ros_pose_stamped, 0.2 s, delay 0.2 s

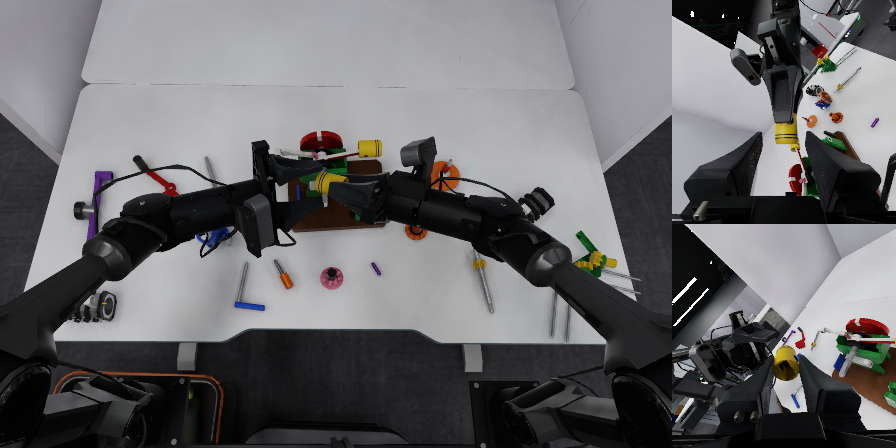R 301 -13 274, 36 91 -22, 62 -41 -67, 32. L 299 30 276, 37 -91 -19, -51 -2 -86, 55. Camera -1 3 849, 39 -1 -92, 1 -100 2
right_pose: {position: {x: 0.3007, y: -0.0126, z: 0.2741}, orientation: {x: -0.761, y: -0.171, z: -0.353, w: 0.516}}
right_gripper: {position: 0.0317}
left_pose: {position: {x: 0.2993, y: 0.0303, z: 0.2758}, orientation: {x: 0.328, y: -0.698, z: 0.636, w: 0.037}}
left_gripper: {position: 0.0552}

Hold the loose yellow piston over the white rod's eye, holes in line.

right_gripper: {position: 0.0000}
left_pose: {position: {x: 0.3066, y: 0.0222, z: 0.2689}, orientation: {x: 0.334, y: -0.697, z: 0.633, w: 0.030}}
left_gripper: {position: 0.0561}
